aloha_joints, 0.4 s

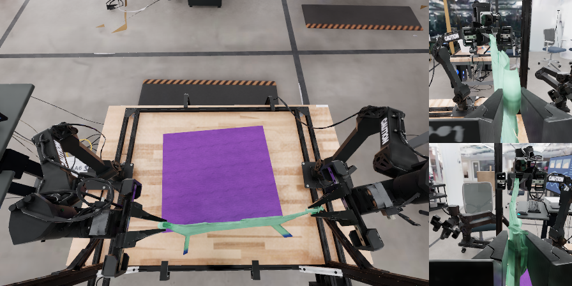R joints 64 63 75 -14 52 1, -206 -203 482, -19 98 -2, 98 19 1, 12. L joints -54 80 87 -9 -52 -2, -234 124 482, -3 -100 -3, -100 3 -1, 12. Camera -253 8 928, 42 0 -91, -1 -100 -1
[-0.950, 1.398, 1.525, -0.165, -0.915, -0.029, 0.14, 1.122, 1.097, 1.318, -0.243, 0.916, 0.010, 0.15]

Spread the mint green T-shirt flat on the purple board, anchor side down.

[-0.902, 1.312, 1.432, -0.144, -0.876, -0.036, 0.00, 1.049, 1.027, 1.279, -0.282, 0.856, 0.037, 0.00]
